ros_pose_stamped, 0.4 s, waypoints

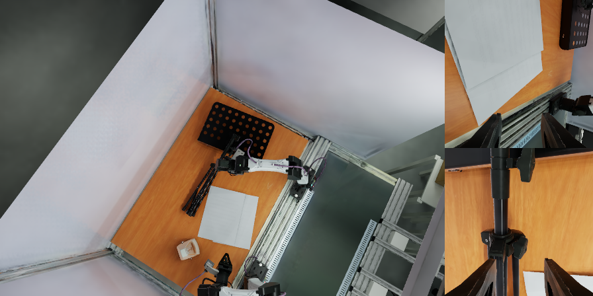R 418 -152 161, 33 -11 -94, -94 -6 -32, 34. L 190 267 167, 28 -77 -57, 4 -59 81, 30. Camera 284 131 1734, 13 -21 -97, -86 -51 0
right_pose: {position: {x: 0.4181, y: -0.1517, z: 0.1605}, orientation: {x: -0.712, y: 0.680, z: -0.158, w: 0.074}}
right_gripper: {position: 0.0338}
left_pose: {position: {x: 0.1903, y: 0.2665, z: 0.1667}, orientation: {x: 0.883, y: 0.083, z: 0.115, w: 0.448}}
left_gripper: {position: 0.0301}

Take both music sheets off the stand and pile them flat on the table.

right_pose: {position: {x: 0.4222, y: -0.1516, z: 0.1645}, orientation: {x: -0.703, y: 0.686, z: -0.168, w: 0.084}}
right_gripper: {position: 0.0336}
left_pose: {position: {x: 0.1902, y: 0.2663, z: 0.1669}, orientation: {x: 0.883, y: 0.083, z: 0.115, w: 0.448}}
left_gripper: {position: 0.0305}
